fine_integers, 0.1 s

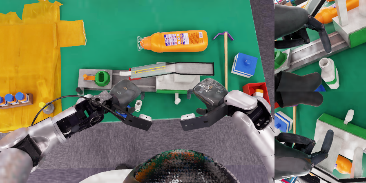R 314 -193 138, -4 22 -97, 84 54 9, 45, tips 26 117 127, 35 132 154, 23 95 76, -2 102 77, -25 106 74. L 330 6 68, -8 -26 -96, -80 59 -10, 39, tips 47 -123 116, 48 -136 149, 20 -97 66, 0 -104 68, -17 -108 66. Camera 145 9 985, 24 0 -97, -1 -100 0
31369,-19298,13760,-14238,-26234,-2646,4468,2559,11670,12724,3472,13227,15411,2273,9537,7584,-243,10159,7746,-2475,10560,7397,32956,622,6795,13048,-26318,2980,3947,4688,-12283,11594,4839,-13643,14863,2028,-9740,6595,19,-10431,6762,-1651,-10826,6571

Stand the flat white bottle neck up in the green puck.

31369,-19298,13760,-14260,-26236,-2653,4980,2559,11676,12717,3468,13192,15399,2272,9541,7576,-243,10163,7738,-2475,10560,7397,32686,622,5738,13036,-26274,2887,3669,4688,-12283,11595,4840,-13644,14863,2028,-9739,6598,20,-10435,6753,-1650,-10828,6567
